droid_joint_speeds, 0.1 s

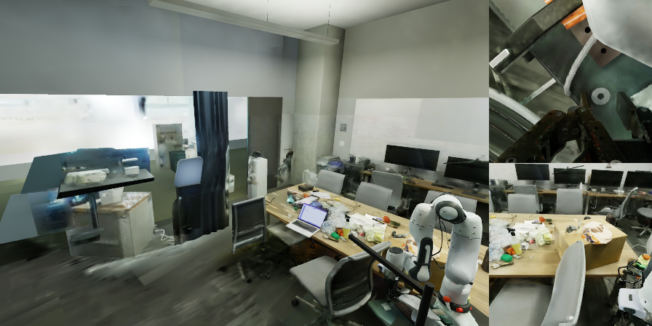R joints 31 5 12 -172 -32 175 23, 167 224 25, -2 -3 -100, -79 62 0, 33. Camera -878 1262 1215, 96 -12 -26, -12 -99 0

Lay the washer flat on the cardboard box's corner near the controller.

[0.15, 0.08, -0.22, 0.03, -0.28, 0.05, 0.22, 0.62]
